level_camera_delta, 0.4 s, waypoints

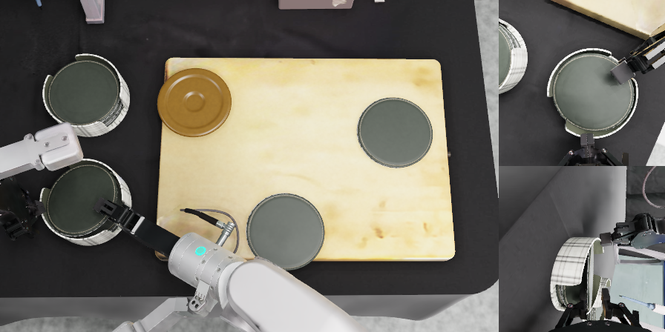R -199 820 188, -79 38 48, -32 -93 20, 19. L -302 829 194, 24 97 10, 40 0 -92, 0. Camera 873, -2 96 29, 100 2 0

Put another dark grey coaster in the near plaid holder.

R522491486500500500501 L499504498500500500500
